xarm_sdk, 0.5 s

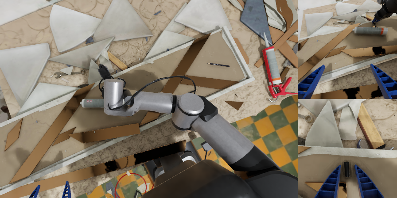R 549 53 83, 49 3 -87, -2 -100 -4, 31. L 243 416 275, 76 -30 -58, -38 -93 -1, 102. Camera 313 -40 795, 9 -5 -100, -49 -87 0
right.set_servo_cartesian([549.4, 52.9, 83.0, -177.1, -29.1, -2.6])
right.set_gripper_position(254)
left.set_servo_cartesian([242.9, 416.3, 274.8, -178.7, -54.5, -23.4])
left.set_gripper_position(850)

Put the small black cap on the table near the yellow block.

right.set_servo_cartesian([549.3, 52.6, 77.3, -177.0, -29.1, -2.5])
right.set_gripper_position(246)
